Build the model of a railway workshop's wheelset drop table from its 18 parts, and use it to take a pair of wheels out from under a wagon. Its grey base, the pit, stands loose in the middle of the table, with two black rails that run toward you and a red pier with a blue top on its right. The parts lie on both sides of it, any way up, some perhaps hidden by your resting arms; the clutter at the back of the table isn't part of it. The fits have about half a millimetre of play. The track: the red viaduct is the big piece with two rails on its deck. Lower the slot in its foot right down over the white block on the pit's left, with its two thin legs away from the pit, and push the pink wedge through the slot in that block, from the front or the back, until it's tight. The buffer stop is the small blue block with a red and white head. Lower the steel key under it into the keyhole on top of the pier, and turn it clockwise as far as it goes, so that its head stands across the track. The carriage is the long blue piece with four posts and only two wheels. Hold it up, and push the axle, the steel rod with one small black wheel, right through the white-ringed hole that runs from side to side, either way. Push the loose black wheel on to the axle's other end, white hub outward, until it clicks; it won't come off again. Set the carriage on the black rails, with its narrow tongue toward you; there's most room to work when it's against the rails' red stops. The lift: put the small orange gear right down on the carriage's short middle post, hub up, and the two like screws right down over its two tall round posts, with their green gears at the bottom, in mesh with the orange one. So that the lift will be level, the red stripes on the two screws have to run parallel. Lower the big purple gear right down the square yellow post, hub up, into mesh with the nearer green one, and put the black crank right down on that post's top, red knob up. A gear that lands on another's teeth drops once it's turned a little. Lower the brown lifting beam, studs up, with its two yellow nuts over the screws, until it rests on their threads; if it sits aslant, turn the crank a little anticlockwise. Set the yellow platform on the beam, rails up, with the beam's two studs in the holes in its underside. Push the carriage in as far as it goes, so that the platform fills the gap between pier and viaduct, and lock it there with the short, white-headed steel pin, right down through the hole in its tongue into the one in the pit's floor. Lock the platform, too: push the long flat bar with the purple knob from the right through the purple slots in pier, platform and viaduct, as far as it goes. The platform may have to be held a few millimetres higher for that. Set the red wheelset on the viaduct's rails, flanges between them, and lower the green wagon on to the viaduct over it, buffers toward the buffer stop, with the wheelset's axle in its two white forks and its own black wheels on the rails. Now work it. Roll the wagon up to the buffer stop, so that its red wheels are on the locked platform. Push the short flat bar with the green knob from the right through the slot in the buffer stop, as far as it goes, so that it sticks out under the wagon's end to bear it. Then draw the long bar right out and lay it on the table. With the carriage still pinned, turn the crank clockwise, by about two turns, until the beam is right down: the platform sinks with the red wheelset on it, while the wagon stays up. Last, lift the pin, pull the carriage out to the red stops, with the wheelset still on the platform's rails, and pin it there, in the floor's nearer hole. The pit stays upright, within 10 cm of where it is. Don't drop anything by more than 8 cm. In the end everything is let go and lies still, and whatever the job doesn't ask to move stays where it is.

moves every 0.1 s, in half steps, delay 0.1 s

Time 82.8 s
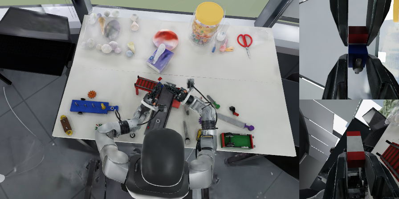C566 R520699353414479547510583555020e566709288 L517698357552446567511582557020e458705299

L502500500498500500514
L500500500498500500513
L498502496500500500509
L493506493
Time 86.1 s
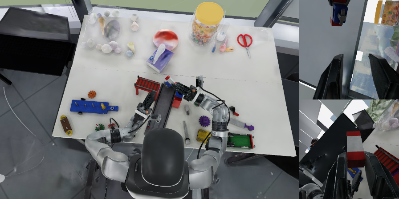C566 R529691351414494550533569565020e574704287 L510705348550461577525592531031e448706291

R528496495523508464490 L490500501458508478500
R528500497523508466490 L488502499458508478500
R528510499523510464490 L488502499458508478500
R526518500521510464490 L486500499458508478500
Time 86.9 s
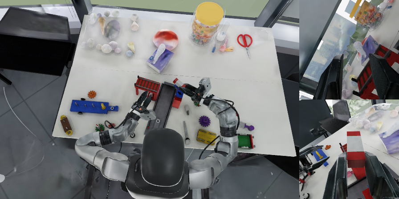C566 R538694350421516559561531573020e582700281 L505707347550490586547587483031e440700286

R523546506525510462490 L477498494460510478500
R523552508525510462490 L475498494458508476500
R517558507519508470490 L473496492460508476500
R515560507514504479490 L471496493460508476500
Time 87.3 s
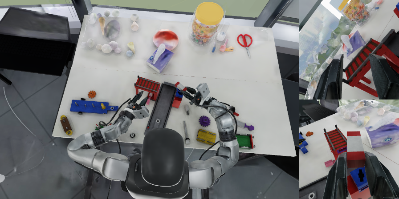C566 R542703350428525565568509573020e583702277 L500708345554506584555574460031e435694282

R509538505509502489490 L469494493460508476500
R509518505505502493490 L466496497460508476500
R506504503 L464496497459506474500
R506504501 L462492498461506473500
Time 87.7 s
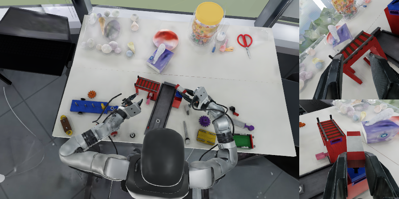C566 R542709350430526566569501573020e582704275 L494710342559520578560555441031e431687277

R506504501 L457490496461506473500
R506504501 L454490498462506475500
R504502502 L454488500464504475500
R504500502 L458486502470502479500
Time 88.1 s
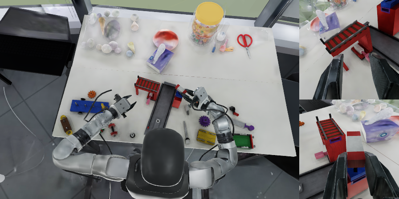C566 R543709350430527566569500573020e582704275 L487711339566532569561530427031e430678274

L464486503476500480500
L470486505482500484500e499490494
L474486506487498487500
L476488506489498491500
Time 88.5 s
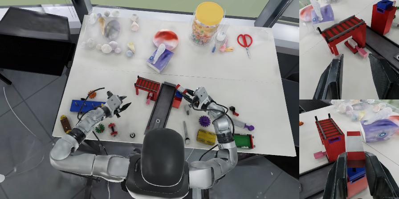C566 R543709351430527567569500572020e582704275 L482710338570536562562513422031e430674273

L476488506489498491500
L476490506489498491500
L476490506489498491500
L481490508491498493500
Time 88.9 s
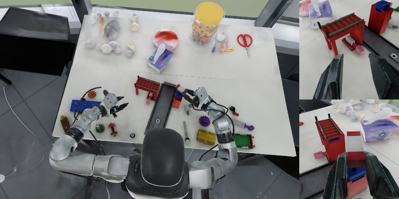C566 R543709351430527567569500572020e582704275 L479710337572538558561504421031e430673272

L485492507495496494500
L491492509
L493490509
L493488511
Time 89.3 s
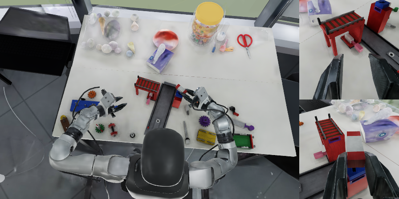C566 R543709351430527567569500572020e582704275 L478710337573539557561500421031e430672272

L493488509
L495490507
L498494504
L498496502
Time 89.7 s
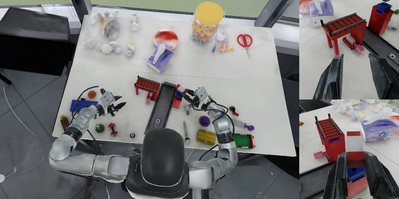C566 R543709351430527567569500572020e582704275 L477709338573537558562500422031e430672272

hold
hold
hold
hold
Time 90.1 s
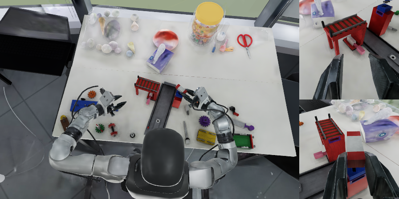C566 R543709351430527567569500572020e582704275 L477708338572537558562500422031e430672272

hold
R500506500
R500512500
R500514500
R498516500
R498514500
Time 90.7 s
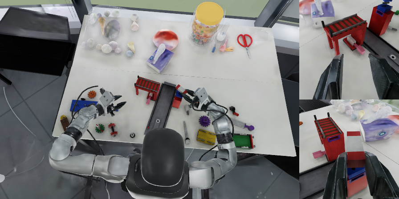C566 R544711351431526567569500572020e582705274 L477708338572537558562500422031e430672272

R498512498
R498514498
R498516498
R498516500
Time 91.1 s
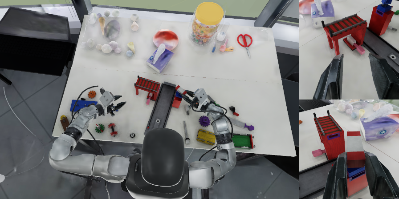C566 R543713351430526567569500572020e581706274 L477708338572537558562500422031e430672272

R500514500
R500510500
R498506498
R498504498
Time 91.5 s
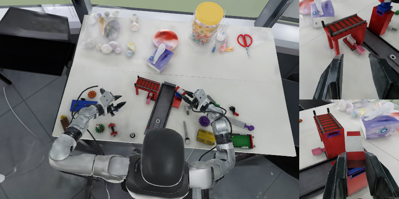C566 R543714351430526567569500572020e581707274 L477708338572537558562500422031e430672272

R498504498
R498504498
R498504498
hold
R498502498498514500490
R498502498498528500490
R498502498496538500490
R498502498496540500490
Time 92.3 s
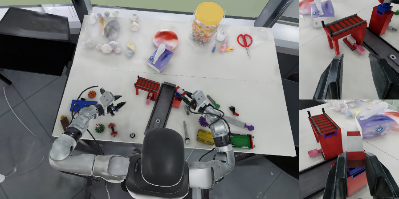C566 R543715350438526574576499565020e580708272 L477708338572537558562500422031e430672272

R498502498496542500490
R498502498498540500490
R498504498498540500490
R498502498498540500490
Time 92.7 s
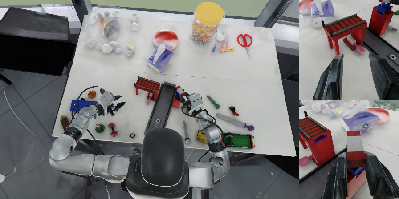C566 R543715350458526587590499544020e576713269 L477708338572537558562500422031e430672272

R498504498498542500490
R498504498498540500490
R496504498498540498490
R496504496498540498490
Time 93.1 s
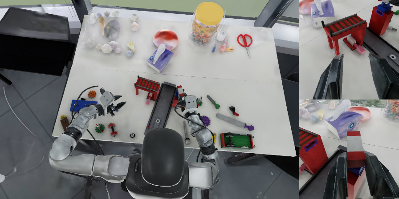C566 R542715350480526594598501520020e568718270 L477708338572537558562500422031e430672272

R494504499498540496490
R494504499498538496490
R494504499497538494490
R492504499498538496490
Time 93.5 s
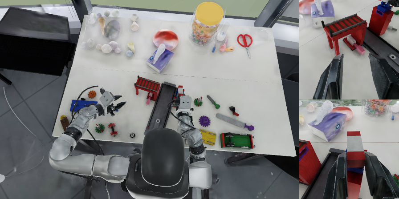C566 R542715350505527596600502495020e558722272 L477708338572537558562500422031e430672272

R494504499498534496490
R494504499500528496490
R494504499500522496490
R494502499500520496490
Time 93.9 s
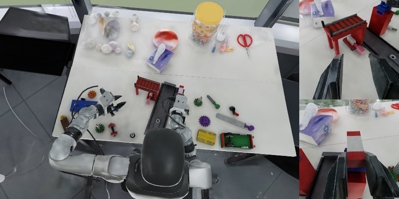C566 R541714349524527593597501475020e549723274 L477708338572537558562500422031e430672272

R494502499498518496490
R494502499498518496490
R494502499498510496490
R500500500500500500490
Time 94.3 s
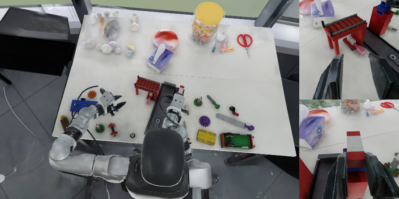C566 R541714349534528590593501464020e545723275 L477708338572537558562500422031e430672272

R500500500500500500490
R498500498
R498498496
R497498494
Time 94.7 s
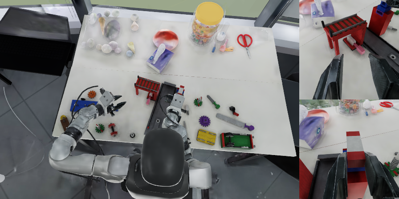C566 R541714349534528590593501464020e544722276 L477708338572537558562500422031e430672272

R497498494
R495498494500502498514
R498498496500502498513
R491498491500500498509
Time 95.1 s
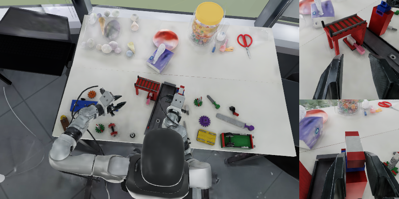C566 R542714349536528589593501462027e544722275 L477708338572537558562500422031e430672272

R483496488
R484492479
R484490479
R484490479
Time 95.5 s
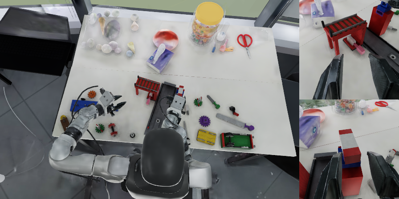C566 R542714347538528588592500461032e543723274 L477708338572537558562500422031e430672272

R485494489e500502496 Le500502500
R485496489
R483496488
R485494491500494502500e502500498 Le500502500
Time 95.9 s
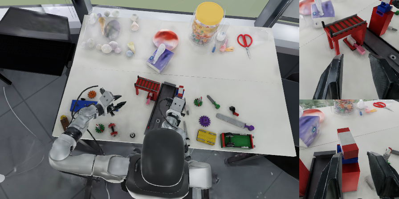C566 R542713344539528588592499460032e543723273 L477708338572537558563500422031e430672272

R483496490500494502500
R485498493e504500502 Le500502500
R483496492
R485496493
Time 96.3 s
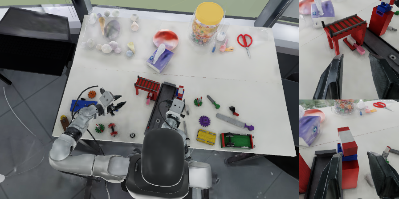C566 R541713342538528588592499460032e543723273 L477708338572537558563500422031e430672272

R486496495
R488500497
R488502499
R488502499
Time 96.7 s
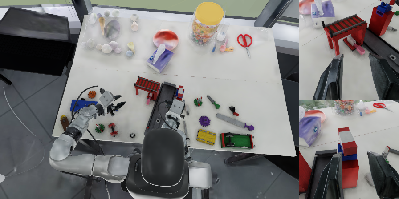C566 R541712342538527588592500460032e543723273 L477708338572537558563500422031e430672272

R488502499
R490502499
R494500501
hold
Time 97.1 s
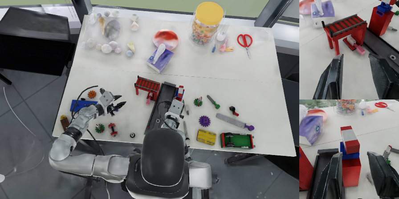C566 R539712342537528589592500462032e543723273 L477708338572537558563500422031e430672272

hold
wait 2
R500486504500496500506
R503470510500492500506
R506468518502482500500
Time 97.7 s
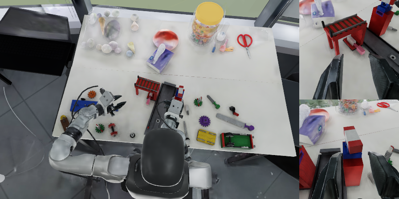C566 R538711342534528590593500464036e543723273 L477708338572537558563500422031e430672272

R512478521500476498500
R510500519500480498500
R505510514500486500500
R503518510502492500500
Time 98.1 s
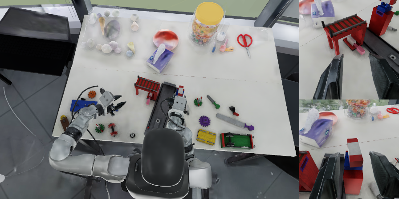C566 R540708345524527593597500475038e546722277 L477708338572537558563500422031e430672272

R503518508500492500500
R503516508502494500500
R505514508502496500500
R507514507502496500500
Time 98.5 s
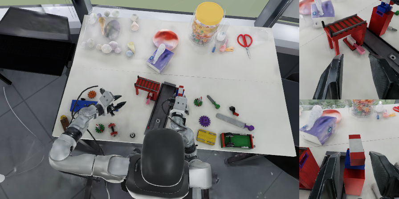C566 R540711347519527594598500481038e550723275 L477708338572537558563500422031e430672272

R507510505
R508504503
R506500501
R508500501
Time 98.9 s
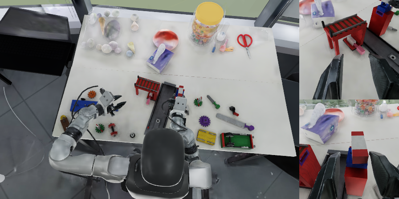C566 R539713347516527595599501483038e552723274 L477708338572537558563500422031e430672272

R508500501
R508500501
R506500501
R504500500
hold
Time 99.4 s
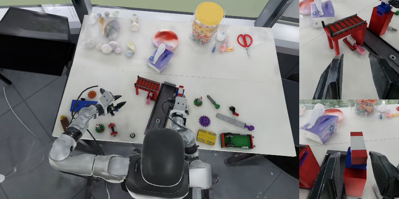C566 R540713347516527595599501483038e552723274 L477708338572537558563500422031e430672272

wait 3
R507502511
R510504523500502498500
R510506521
R506504520
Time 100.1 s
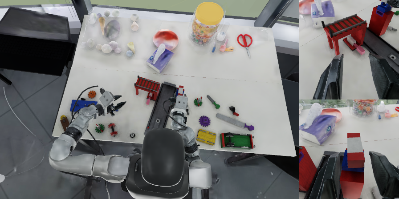C566 R541714349518527595598500482038e553722275 L477708338572537558563500422031e430672272

R504502520
R502502520
R502502520
R501500516
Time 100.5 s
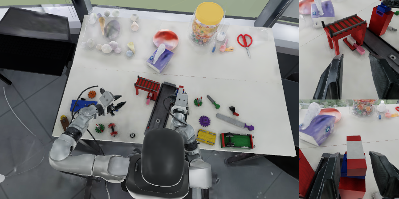C566 R542715352518527595598499481038e553722276 L477708338572537558563500422031e430672272

R501500516
R503500516
R503498514
R501496508
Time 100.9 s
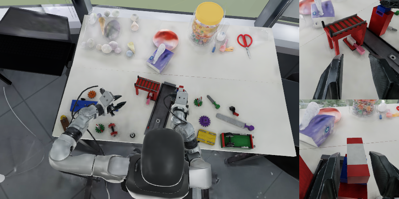C566 R543715355518527594598499481038e554721277 L477708338572537558563500422031e430672272

R498496504
R498494502
R498494502
R498494502
R498496502
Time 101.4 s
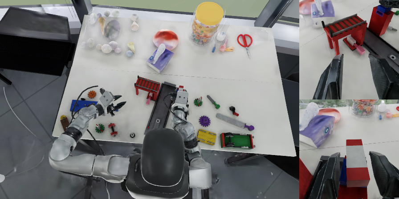C566 R543715355518527595598499481038e554721278 L477708338572537558563500422031e430672272

hold
hold
hold
hold
R500500500500500500471
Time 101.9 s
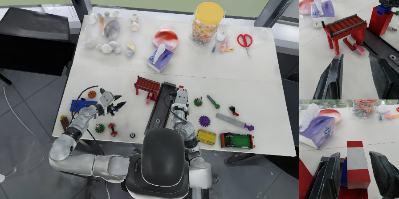C566 R543715355518527595598499481038e554721278 L477708338572537558563500422031e430672272

R500500500500500500471
R500500500500500500484
R500500500500500500490
R500500500500500500490
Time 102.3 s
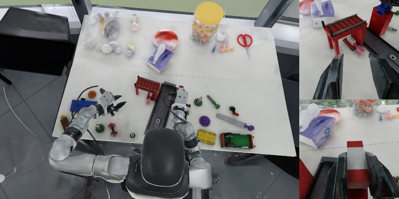C566 R543715355518527595598499481020e553721278 L477708338572537558563500422031e430672272

R500500500500500500490
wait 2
R500502498500508500490
R502502498500518500490
R502502498500522500490
R502502498500522500490
R502502498500518500490
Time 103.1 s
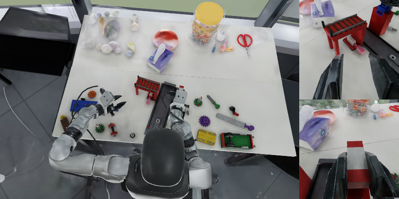C566 R543715355527527593596500472020e550721278 L477708338572537558563500422031e430672272

R502502498500518498490
R500502498500510498490
R500500500500500500490
R500500500500500500490
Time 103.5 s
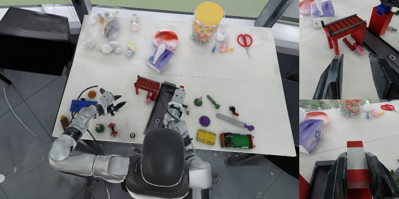C566 R543715355534526590594500465020e547721279 L477708338572537558563500422031e430672272

hold
hold
hold
R500500500500500500526
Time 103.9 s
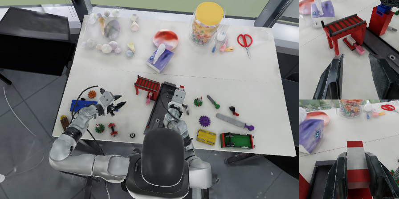C566 R543715355534526590594500465020e547721279 L477708338572537558563500422031e430672272

R500500500500500500526
R498500500500500500518
hold
R497498494
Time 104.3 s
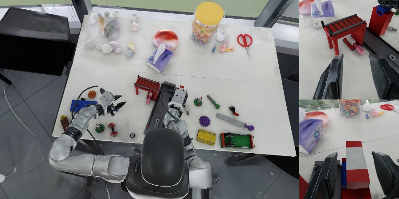C566 R543715355534527590593500464045e547721279 L477708338572537558563500422031e430672272

R493496489
R490494479
R490496477
R490496477
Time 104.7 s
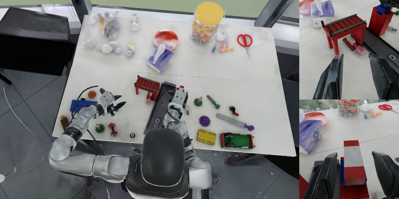C566 R543714353536526590593500463045e546721278 L477708338572537558563500422031e430672272

R490496481
R490498481
R490498483
R490500481
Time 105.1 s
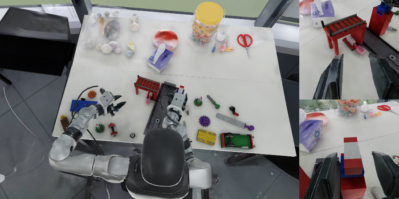C566 R542713350536526590593500463045e546722277 L477708338572537558563500422031e430672272

R491502485
R493502491
R496502496
R496504496
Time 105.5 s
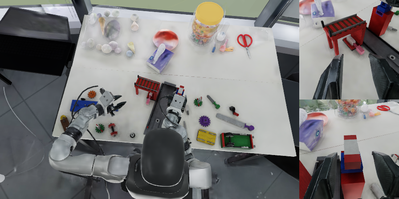C566 R542712348536526590593500463045e545722276 L477708338572537558563500422031e430672272

R496504498
R496504498
R498504498
R498504498
hold
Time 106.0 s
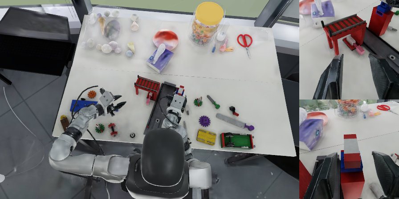C566 R541713348536526590593500463045e545722276 L477708338572537558563500422031e430672272

hold
hold
hold
R497500486504494500489
R491500471510486499489
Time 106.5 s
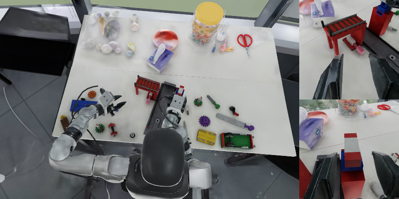C566 R541713348535526590593500463043e546723274 L477708338572537558563500422031e430672272

R487502447516478497493
R482500433520472496500
R485494445518476496500
R489494445518478498500
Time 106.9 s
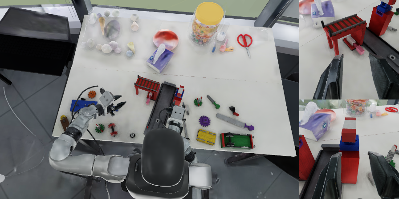C566 R539716338523521595597499477034e554725263 L477708338572537558563500422031e430672272

R496502436514478499500
R500508430512478497500
R502506430512480499500
R506510431510482499500
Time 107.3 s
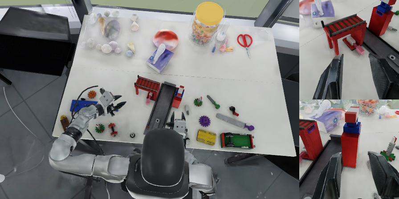C566 R538720326510516598600498490034e564722250 L477708338572537558563500422031e430672272

R506502455508488501500
R501490484508494501500
R500490500
R504496500
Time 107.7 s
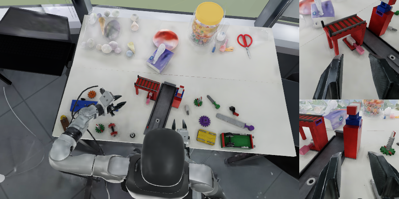C566 R539721319503513599600499497034e570717241 L477708338572537558563500422031e430672272

R504498500
R504498500
R504498500
hold
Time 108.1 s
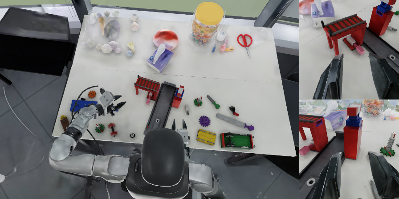C566 R539720319503513599600498498034e570716241 L477708338572537558563500422031e430672272

hold
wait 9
R513510485492498501500
R527520471486494501500
R534532453482492504500
